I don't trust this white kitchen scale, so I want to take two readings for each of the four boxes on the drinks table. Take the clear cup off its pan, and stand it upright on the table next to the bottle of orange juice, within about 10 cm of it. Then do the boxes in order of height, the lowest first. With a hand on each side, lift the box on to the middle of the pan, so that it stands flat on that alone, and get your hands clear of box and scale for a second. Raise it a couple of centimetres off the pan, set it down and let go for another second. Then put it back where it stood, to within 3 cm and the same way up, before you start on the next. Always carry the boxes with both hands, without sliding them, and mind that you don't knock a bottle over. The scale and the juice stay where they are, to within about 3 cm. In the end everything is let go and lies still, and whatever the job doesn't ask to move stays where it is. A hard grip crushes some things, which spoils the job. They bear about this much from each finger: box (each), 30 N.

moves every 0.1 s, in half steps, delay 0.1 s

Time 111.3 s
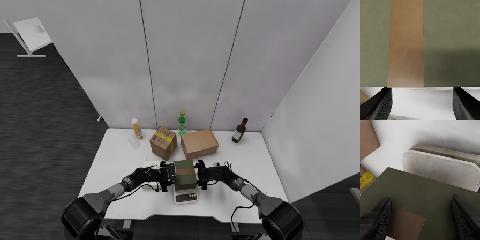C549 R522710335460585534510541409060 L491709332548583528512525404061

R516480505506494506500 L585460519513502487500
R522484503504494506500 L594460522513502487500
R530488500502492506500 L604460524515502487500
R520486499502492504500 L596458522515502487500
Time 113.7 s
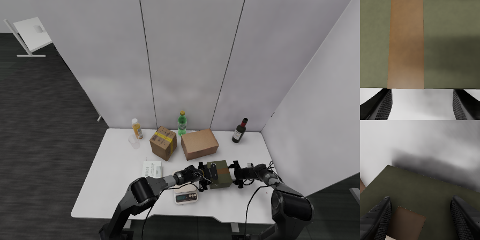C549 R573726342458584534510541410060 L542726338547584528512525404061

R467514484494490506500 L548480501511504481500
R481508491496494502500 L532490502507504488500
R496504498500498500500 L516498501504502494500
R514500507502502496500 L500504502502502498500
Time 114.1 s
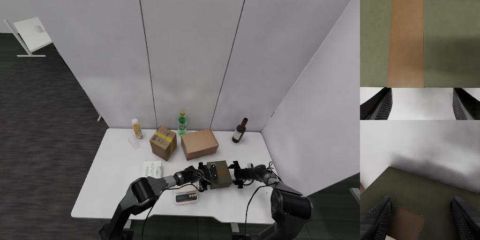C549 R574728342459584535510542410060 L542726339547583528512526404061

R523490513 L490494507
R531480518 L481484511
R533452516 L479454511
R531430510 L481430509504500496500
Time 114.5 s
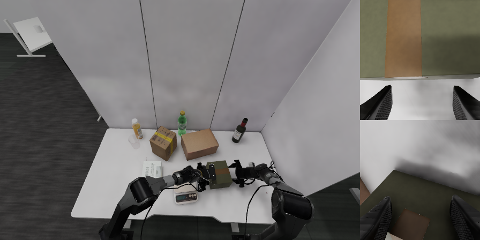C549 R576726344460584535510543410060 L540726338547584527511525404061

R518414505 L488416505
R510408501 L494416502
R504438500 L500442504
R502468500 L504464506
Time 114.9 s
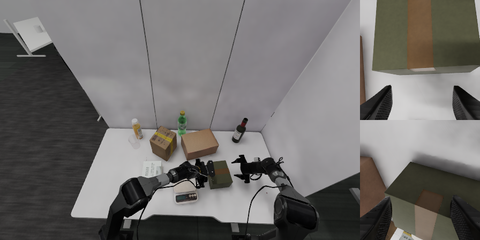C549 R579713345459584535510543410060 L537715339547584527510525404061

R502490500 L506482508
R504494504 L506488508
R504494504 L508488507
R504494504 L506490506
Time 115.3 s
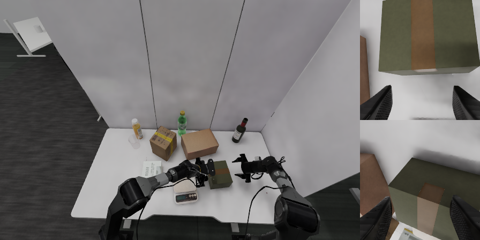C549 R579711344459585535510542410060 L537713339548584527510525404061

R502496504 L504494504
R502496502 L504496504
L502496504
L502498502
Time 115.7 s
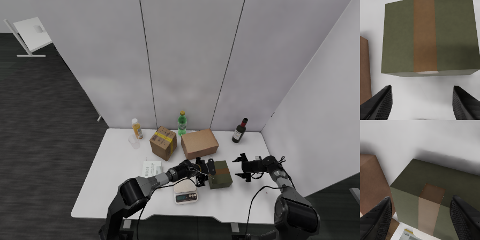C549 R580711344460585535510542410060 L538712339548583528511525404061

hold
hold
hold
hold
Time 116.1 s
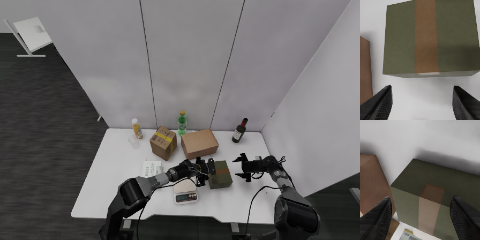C549 R580711344460585535510542410060 L538712339548583528511526404061

R493490524500498496470 L479492513502498504500
R487482549501496490470 L458484529505496510500
R482478565501494490483 L438476542507492512500
R478482567502492492500 L429476544507490516500
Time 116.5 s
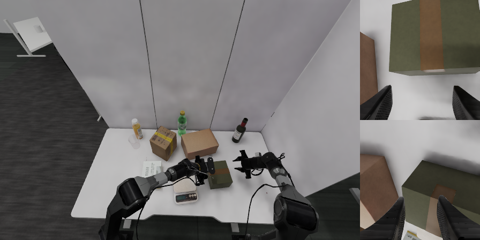C549 R580707350463585536513543411031 L535710342547583530511528405061

R478486567504490494500 L427478547507488516500
R478490567504492496500 L427482545507488516500
R476494570504492498500 L431484546507488516500
R476498572504492498500 L431486550509486515500
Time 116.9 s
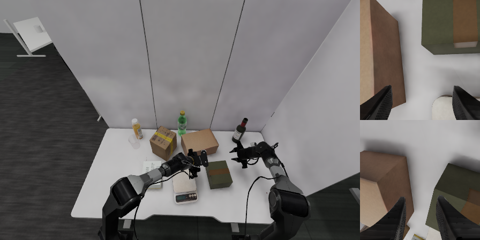C549 R577704362464585538518546413030 L525705350539584538515534407061

R476502572506492500500 L433488554509486515500
R476504572506492500500 L435486558511486513500
R476508572506492502500 L440486564513486511500
R476510572508492502500 L444488566513484511500
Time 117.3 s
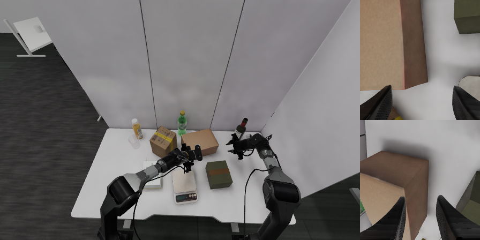C549 R574703374463584540522550416030 L515703360530584545519541411061

R481512547504494502500 L461492545509490509500
R481512543504496504500 L467500542507490510500
R479510543504496506500 L468512540507492512500
R479510545506496506500 L469516542507490512500
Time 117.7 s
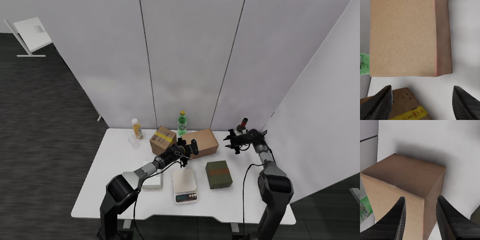C549 R572704383462583542524552418030 L509700368525581553522549415061

R482508529504496504500 L476516528503492510500
R484508525502498504500 L482516525502494508500
R484508525502498504500 L483516523503494510500
R484508525502498506500 L481518523503494510500
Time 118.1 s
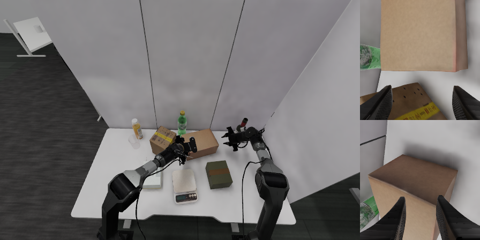C549 R570704388460581543524554420030 L506701373520579557523553418061

R483510521502500506500 L481518521503494510500
R483508517502500506500 L483518519502494508500
R483508517 L483516517502494508500
R485506521 L485516517502496508500
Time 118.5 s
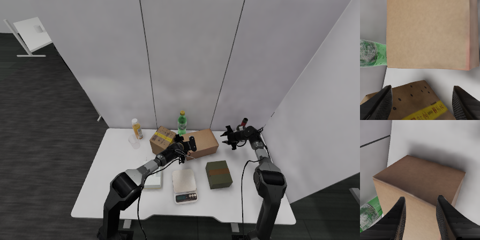C549 R569705391459580544523556420030 L505702376517578560523556421061

R487506521502500504500 L485514517502496506500
R489506513 L489512513
R490508507 L493512508
R490506503 L496510504
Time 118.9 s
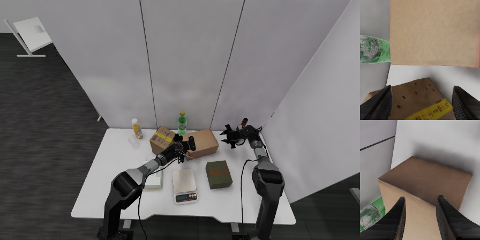C549 R568705393459579545523557421030 L503702378514577562523558422061

R490506503 L496510502
R490506503 L496510502
R490506503 L496510502
R492506502 L496508502
R496504502 L496506502
